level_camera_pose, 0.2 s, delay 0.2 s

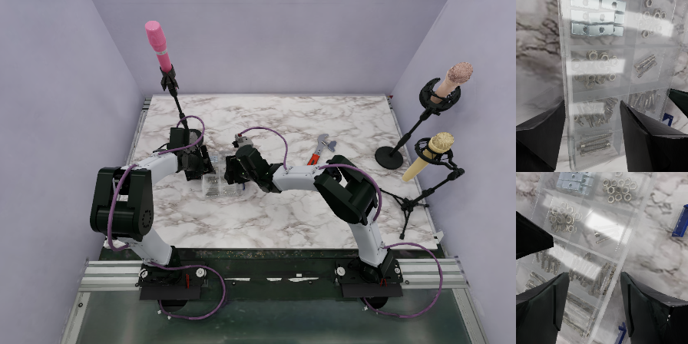R -94 804 462, -59 57 56, 80 38 46, 50. L -189 809 468, 26 85 46, 92 -36 16, 53. Camera 840, 1 86 50, 100 -1 0
R477701366441557556580538546050 L453702367526585546592464516053

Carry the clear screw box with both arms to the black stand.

R482707364445564554583535544087 L449707361522589539593469519087
